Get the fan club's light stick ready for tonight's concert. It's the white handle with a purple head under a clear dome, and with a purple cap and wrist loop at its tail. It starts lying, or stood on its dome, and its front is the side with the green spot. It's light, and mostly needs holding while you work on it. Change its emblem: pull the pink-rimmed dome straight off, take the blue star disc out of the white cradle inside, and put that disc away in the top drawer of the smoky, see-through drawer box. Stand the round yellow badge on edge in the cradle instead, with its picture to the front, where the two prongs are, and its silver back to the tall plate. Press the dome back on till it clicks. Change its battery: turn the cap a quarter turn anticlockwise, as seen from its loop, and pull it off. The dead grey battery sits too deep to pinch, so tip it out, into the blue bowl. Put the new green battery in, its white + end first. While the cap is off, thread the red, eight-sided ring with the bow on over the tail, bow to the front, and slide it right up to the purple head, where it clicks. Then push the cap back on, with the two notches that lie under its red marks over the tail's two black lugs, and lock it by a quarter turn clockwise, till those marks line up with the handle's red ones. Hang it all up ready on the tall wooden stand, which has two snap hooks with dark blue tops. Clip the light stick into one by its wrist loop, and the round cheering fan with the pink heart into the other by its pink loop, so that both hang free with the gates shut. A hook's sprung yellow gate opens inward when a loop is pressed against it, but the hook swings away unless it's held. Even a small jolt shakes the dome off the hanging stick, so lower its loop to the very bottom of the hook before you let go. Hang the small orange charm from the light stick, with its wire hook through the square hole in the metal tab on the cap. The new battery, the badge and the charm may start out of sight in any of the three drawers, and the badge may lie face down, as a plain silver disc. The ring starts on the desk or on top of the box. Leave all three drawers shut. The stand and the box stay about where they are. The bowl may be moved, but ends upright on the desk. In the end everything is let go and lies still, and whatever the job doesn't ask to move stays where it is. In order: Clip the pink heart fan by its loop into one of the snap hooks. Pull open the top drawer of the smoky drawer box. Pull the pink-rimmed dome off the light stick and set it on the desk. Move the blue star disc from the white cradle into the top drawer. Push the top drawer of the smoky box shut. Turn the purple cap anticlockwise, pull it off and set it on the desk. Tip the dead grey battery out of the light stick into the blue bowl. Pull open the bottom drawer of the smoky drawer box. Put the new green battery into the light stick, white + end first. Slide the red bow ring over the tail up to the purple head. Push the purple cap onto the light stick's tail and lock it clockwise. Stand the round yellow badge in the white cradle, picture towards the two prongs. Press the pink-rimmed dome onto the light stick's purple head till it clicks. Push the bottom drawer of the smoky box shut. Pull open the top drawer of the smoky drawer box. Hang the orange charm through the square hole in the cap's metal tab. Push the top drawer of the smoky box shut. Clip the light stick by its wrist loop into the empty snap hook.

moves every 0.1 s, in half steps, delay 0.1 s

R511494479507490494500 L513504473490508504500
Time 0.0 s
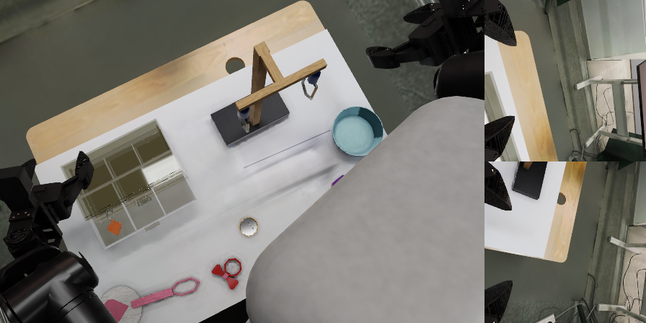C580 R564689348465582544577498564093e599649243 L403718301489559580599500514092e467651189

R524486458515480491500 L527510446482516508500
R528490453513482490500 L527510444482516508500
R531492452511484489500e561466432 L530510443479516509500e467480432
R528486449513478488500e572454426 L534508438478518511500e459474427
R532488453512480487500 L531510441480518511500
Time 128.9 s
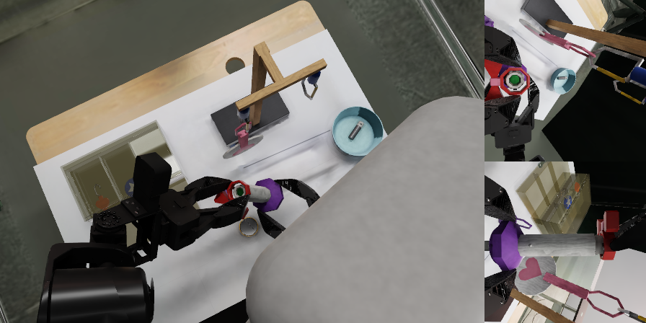C580 R508719276425532557550472582066e617639227 L498691275572559536566458438040e454643172

L513524501
L515530500
L518536499
L522546498
L527554498
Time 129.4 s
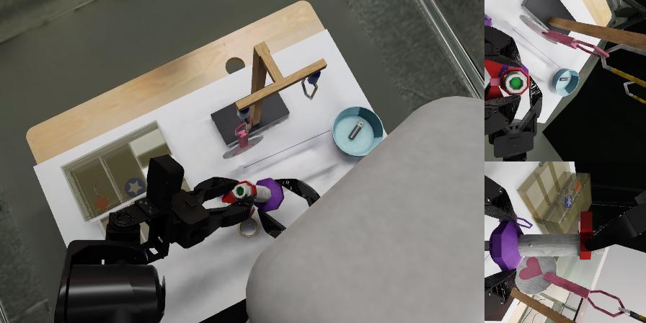C580 R508719276425532558551472582066e617639227 L501698276572559536566458438040e456644172

L527554498
L522548498
L518536499
L515528500
L513522501
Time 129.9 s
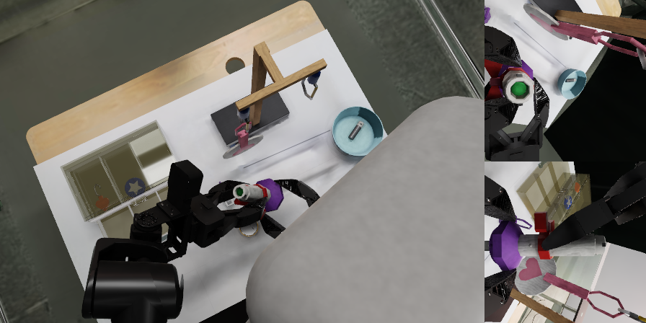C580 R508719276425532557550472582066e617639227 L507709275572559536566457438040e459645173

L510520502
L506512502
L504508502
L504510502
L506512502
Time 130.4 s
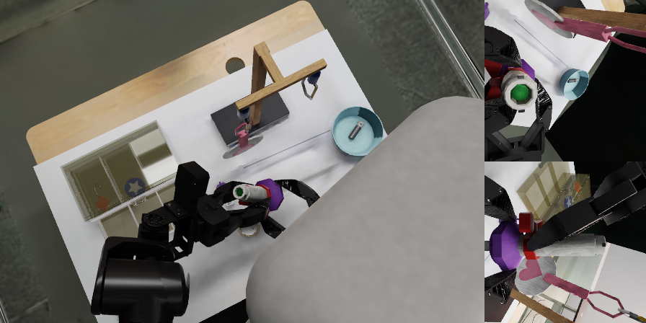C580 R508719276425532557550472582066e617639227 L508713275572559536566457438040e461646173

L506510502
L504508502
L504506502
L502504501
hold
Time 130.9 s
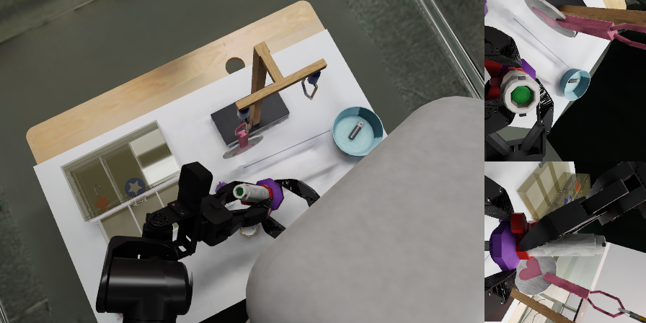C580 R508719276425532557550472582066e617639227 L509714276572559536566457438040e461646174

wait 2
L500502500500500500514
L500502500500500500514
L498502499500500500511
L497500501500500500506
hold
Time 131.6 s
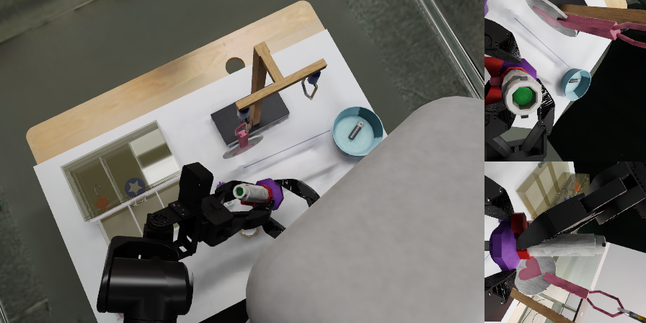C580 R508719276425532557550472582066e617639227 L510715275572559536566457438051e461646174

hold
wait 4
L482478492
L464458487
L451448482
L452446480
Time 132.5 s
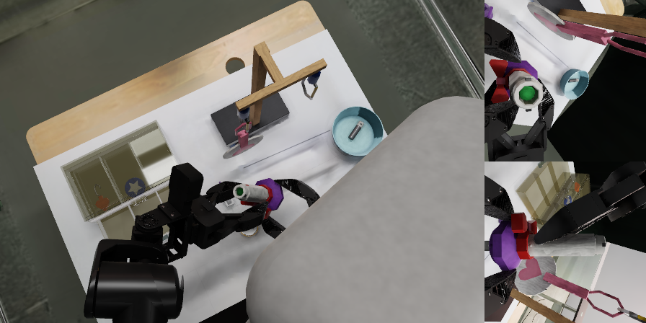C580 R508719276425532557550472582066e617639227 L504708274573559535565457438052e458644171

L469468487
L469470487
L461460480
L446452480
L464470487
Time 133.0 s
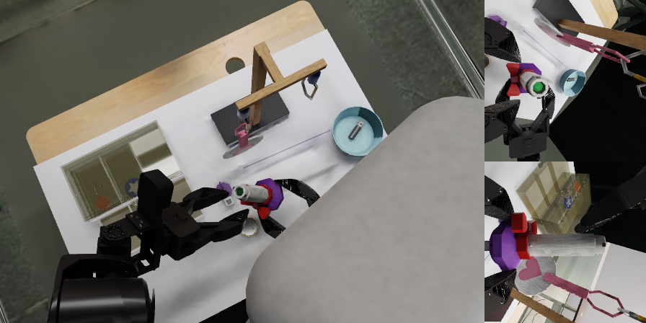C580 R508719276425532557550472582066e617638227 L494697269573559535565457438052e453641168

L474486496489492500508
L476490496478486495508
R526502489 L474490511476484496506
R550502479 L478496517472482495500
R566506471 L483498519470480494500
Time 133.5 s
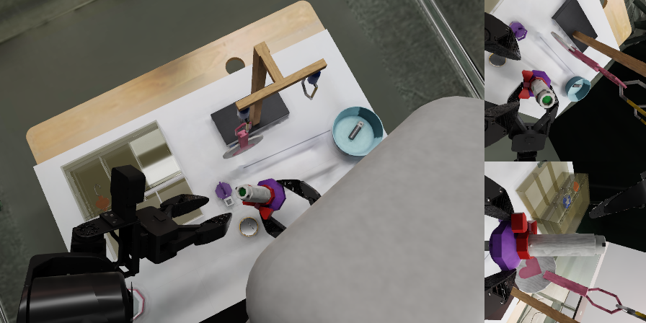C580 R514719274425531558551472582066e619637227 L487696269570564531571443459059e450642174

R564504470 L484502517470480494500
R540502482 L486504518472482495500
R515502491 L482502517473482493500
R500498500 L491504511482488497500
L475506509472482499500e409462538
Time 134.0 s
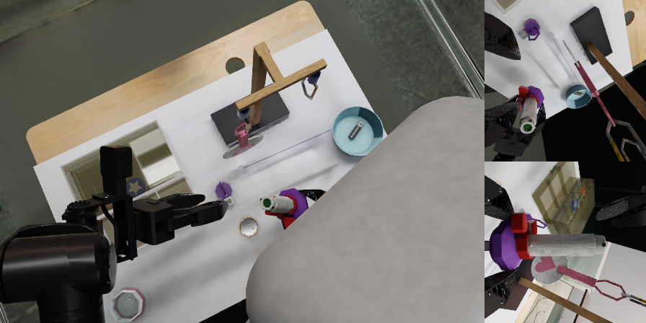C580 R521719270425532557550472582066e624634227 L486698271570566526571433479059e445644186

L469506513464478498500e411460552
L465512516458472498500e431468558
L465516518455468499500e453480561
L466528520455464505500e469486550
L468540519457464510500e474486537
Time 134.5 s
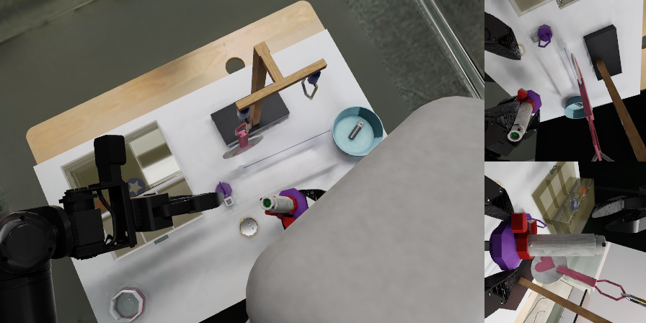C580 R521719271425532557550472582066e624634227 L483701274567571522572431505059e436640192

L479554513457466515500e479488526
L490562504462470514500
L504558500469478513500
L511552505471478512500
L516544509482490523500
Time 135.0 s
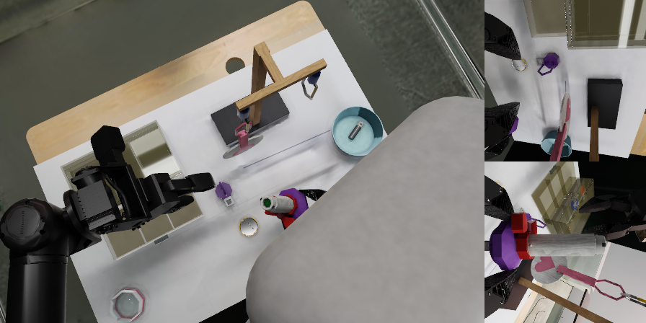C580 R521719271425532557550472582066e624634227 L480714278552585513573448544059e436640198

L517540507489502532500
L524532510493506534500
L524532510494506534500
L527530509496506531500
L525524508496506524500
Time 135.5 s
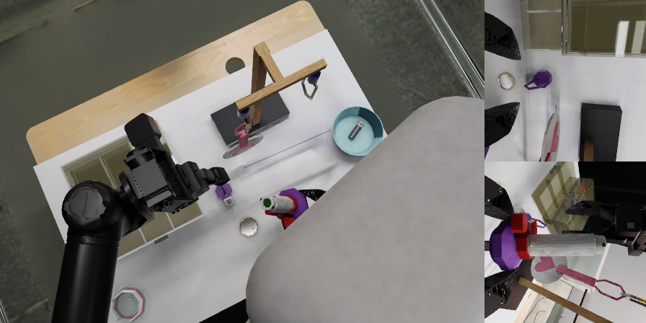C580 R521719270425532557550472582066e624634227 L483724279521598505587479545059e443644204

L519520506496504520500e513504527
L512510503497502512500e497498518
L506510500497502512500
L504512502497502514500
L510512502498502510500
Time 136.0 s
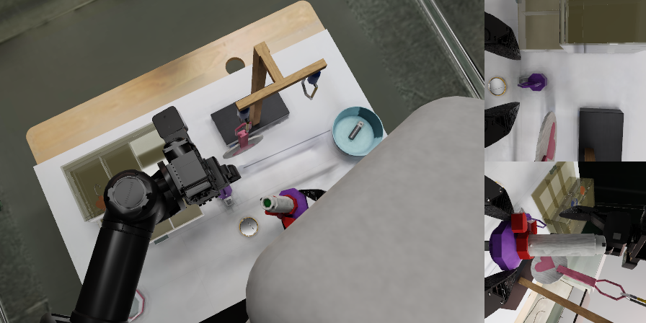C580 R521719270425532557550472582066e624634227 L485727280509600502590491544059e446646208

L508510501499502508500
L504510500496502509500e498496516
L508508501496502509500e496496520
L504508502498502510500
L503508499500500506500
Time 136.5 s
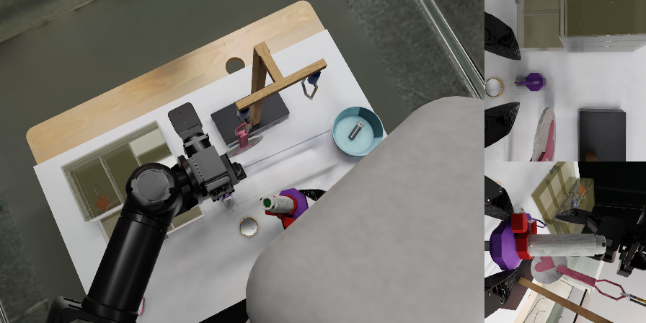C580 R521719270425532557550472582066e624634227 L486730281501600501591499542059e448646211

L504504500
hold
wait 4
L502532496
L502558496
L502552496
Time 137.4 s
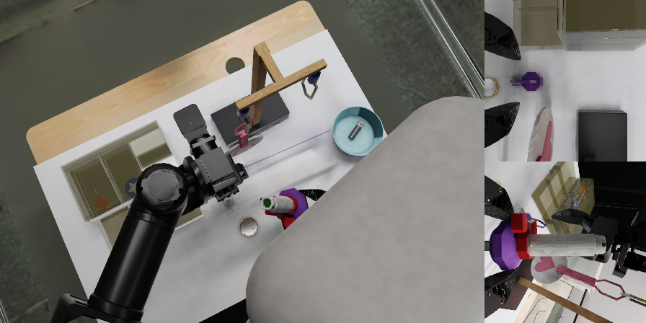C580 R521719270425532557550472582066e624634227 L487737280500600500590499543059e450646213

L502540501
L500538504
L500534500
L499526502
L501522503
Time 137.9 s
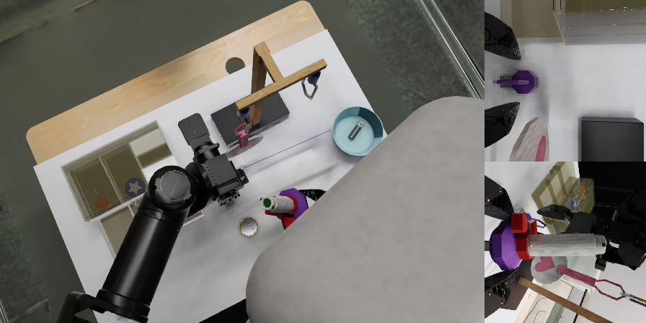C580 R521719271425532557550472582066e624634227 L487745280500600500590499543059e452647215

L501516503
L501512503
L500512504
L498512504e495494513
L498512504e495494513
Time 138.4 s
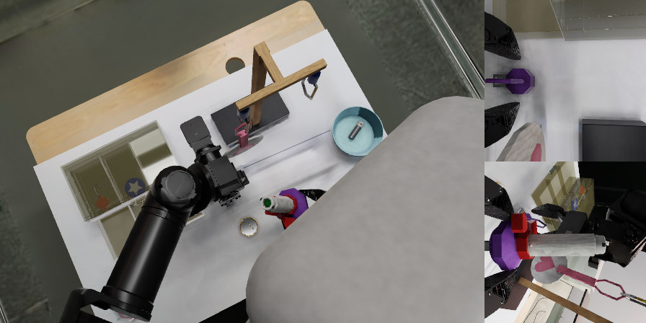C580 R521719271425532557550472582066e624634227 L487750281501600500590499543059e453647216

L497512503
L497506501499498502460
L501500503500498500460
L501498503500500500460
L499498502500500500465
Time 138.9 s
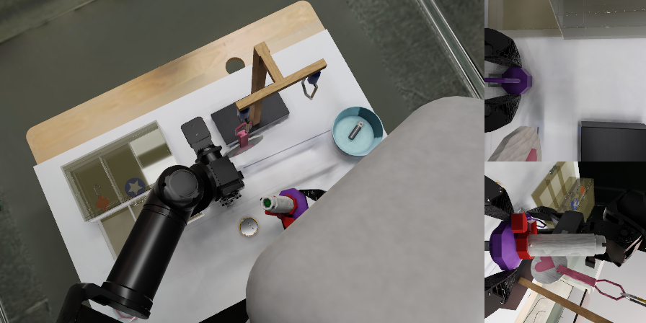C580 R521719271425532557550472582066e624634227 L487751281500600500590500543036e453646218

L499500502500500500465
L499498502501500498465
hold
hold
hold
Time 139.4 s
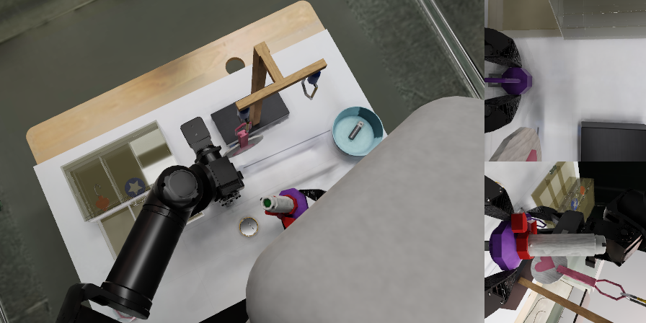C580 R521719271425532557550472582066e624634228 L487751280500600500590500543036e452646217

hold
R502502505502492496490 L499470502
R503504508500482494490 L500440500
R507506516501478492490 L500428500
R503502514504486495490 L501452498
R501502513504486495490 L499460480503504493490
R502506510502482494490 L496454457506508485490
